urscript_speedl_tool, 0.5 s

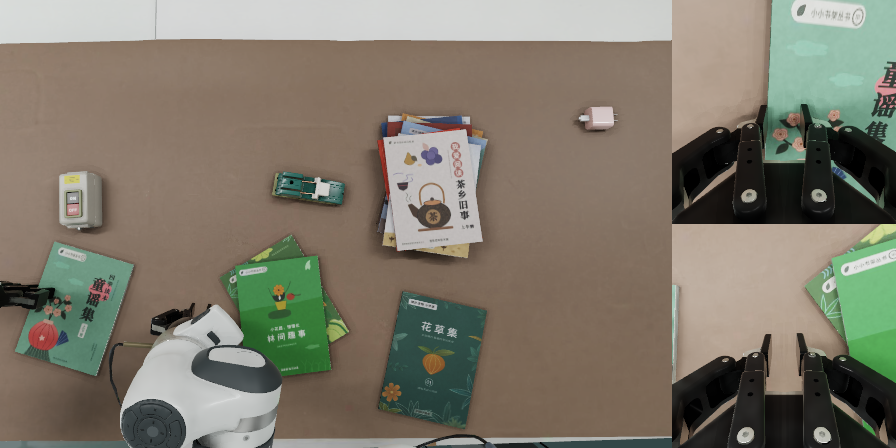R -247 802 -72, -16 94 29, 97 20 -11, 26. L -572 845 -39, 13 99 1, 97 -13 -20, 32. Camera 861, 0 99 11, 100 0 0

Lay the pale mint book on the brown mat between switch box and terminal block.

speedl(in_tool([0.000, 0.000, 0.000, 0.00, 0.00, 0.00]), a=5) # right
rq_move(178) # right
speedl(in_tool([0.004, 0.048, 0.014, 0.01, 0.01, -0.06]), a=5) # left
rq_move(163) # left
